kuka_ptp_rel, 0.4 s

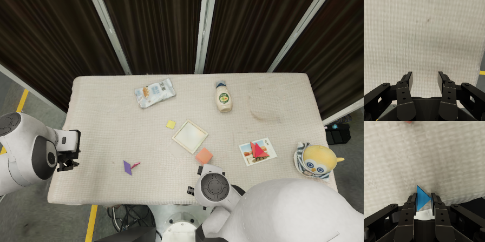R joints 26 5 3 -174 -17 179 15, 234 -90 20, -1 0 -100, -24 -97 0, 22. L joints 12 -5 11 -158 2 153 59, 361 400 111, 0 0 -100, -99 -11 0, 42. Camera 183 -17 866, 40 2 -92, 1 -100 -1

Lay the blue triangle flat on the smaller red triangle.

R: PTP_REL {A1 -8.01, A2 -9.59, A3 8.45, A4 -1.48, A5 22.65, A6 -7.80, A7 -16.14}
R: GRIP(0.0)
L: GRIP(41.9)
